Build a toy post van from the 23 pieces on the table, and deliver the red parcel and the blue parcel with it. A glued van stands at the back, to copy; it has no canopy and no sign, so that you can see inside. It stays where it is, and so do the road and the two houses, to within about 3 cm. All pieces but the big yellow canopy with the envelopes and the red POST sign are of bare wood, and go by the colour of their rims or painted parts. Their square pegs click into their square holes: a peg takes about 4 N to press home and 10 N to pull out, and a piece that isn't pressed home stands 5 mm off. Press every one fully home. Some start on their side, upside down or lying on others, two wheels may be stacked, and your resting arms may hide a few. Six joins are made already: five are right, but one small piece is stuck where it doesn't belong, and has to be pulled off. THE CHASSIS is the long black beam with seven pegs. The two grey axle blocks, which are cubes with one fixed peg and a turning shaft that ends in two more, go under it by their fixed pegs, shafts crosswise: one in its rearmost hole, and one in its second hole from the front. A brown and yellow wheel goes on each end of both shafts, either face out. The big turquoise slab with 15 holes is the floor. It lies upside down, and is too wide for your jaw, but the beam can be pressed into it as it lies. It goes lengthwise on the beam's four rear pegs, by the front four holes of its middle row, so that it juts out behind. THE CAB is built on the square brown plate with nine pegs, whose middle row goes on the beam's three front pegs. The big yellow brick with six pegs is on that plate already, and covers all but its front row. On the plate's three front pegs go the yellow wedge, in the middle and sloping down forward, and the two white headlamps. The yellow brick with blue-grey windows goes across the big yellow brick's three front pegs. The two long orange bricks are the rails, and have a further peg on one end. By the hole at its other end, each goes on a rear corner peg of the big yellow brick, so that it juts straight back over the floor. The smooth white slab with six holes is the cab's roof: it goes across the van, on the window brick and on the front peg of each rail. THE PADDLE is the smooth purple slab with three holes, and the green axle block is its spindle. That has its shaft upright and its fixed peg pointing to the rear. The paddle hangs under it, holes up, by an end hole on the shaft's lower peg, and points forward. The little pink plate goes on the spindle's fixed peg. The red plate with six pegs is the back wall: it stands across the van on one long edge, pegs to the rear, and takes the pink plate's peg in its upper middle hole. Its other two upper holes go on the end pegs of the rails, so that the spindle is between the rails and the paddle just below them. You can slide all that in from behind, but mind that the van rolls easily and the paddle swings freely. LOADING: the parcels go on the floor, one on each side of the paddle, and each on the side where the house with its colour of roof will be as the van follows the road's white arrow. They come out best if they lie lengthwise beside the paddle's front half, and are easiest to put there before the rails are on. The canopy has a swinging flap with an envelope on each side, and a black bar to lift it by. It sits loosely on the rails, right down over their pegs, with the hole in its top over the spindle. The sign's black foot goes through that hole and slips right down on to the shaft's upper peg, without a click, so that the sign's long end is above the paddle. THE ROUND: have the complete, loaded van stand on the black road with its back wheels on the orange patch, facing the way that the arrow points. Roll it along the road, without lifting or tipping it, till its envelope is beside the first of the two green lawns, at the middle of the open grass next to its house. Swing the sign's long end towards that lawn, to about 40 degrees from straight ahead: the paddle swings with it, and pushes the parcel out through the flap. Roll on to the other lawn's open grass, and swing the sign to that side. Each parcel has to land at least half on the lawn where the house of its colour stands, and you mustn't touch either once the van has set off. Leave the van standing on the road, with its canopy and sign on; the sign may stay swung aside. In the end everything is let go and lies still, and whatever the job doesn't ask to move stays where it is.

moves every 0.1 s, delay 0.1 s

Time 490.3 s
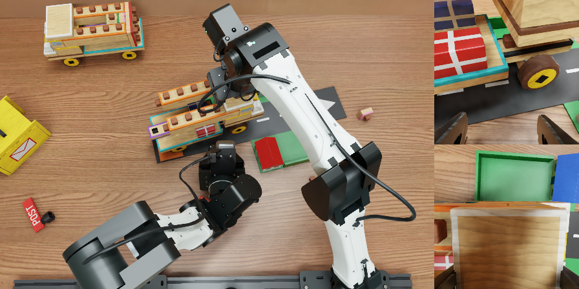C570 R512680347493597523595499531063 L506707321499542591600498502054

R501503499 L499503500
R501503499
R501503499
R500503499
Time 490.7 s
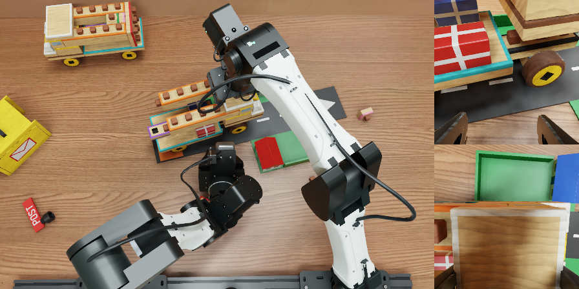C570 R512680347493597523595499531063 L505708321498542591600500503054

R500503499
R501503499
R501503499
R501503499 L501499501
R500501500
L501499501
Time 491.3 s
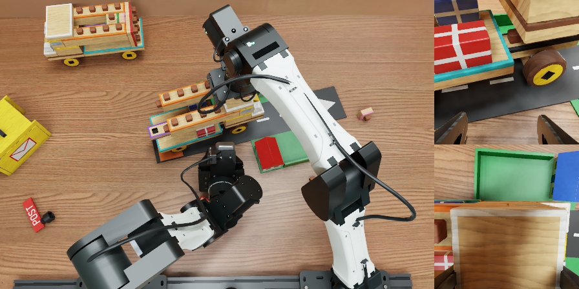C570 R512681347494597522595499531063 L505708321498542591600500503054

L501499501
hold
R498502501
R496504500
R494506500501499500490
R495507500
R497506498
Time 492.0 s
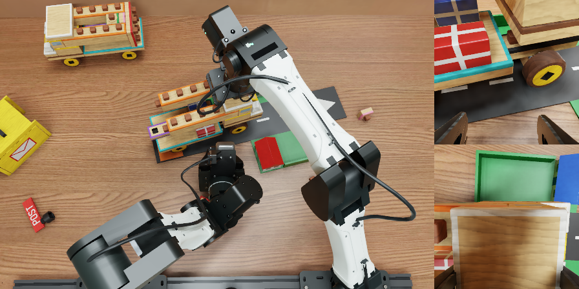C570 R511682347493597523595499532063 L505708321498542591600500503054

R499503499
hold
hold
R499498500
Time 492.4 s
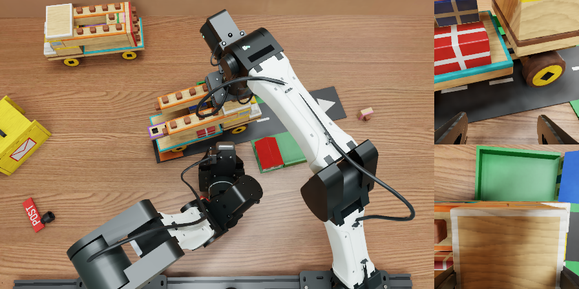C570 R511684347494597522595499532063 L505708321498542591600500503054

R499498500
R499498499
R500498499
R500497500
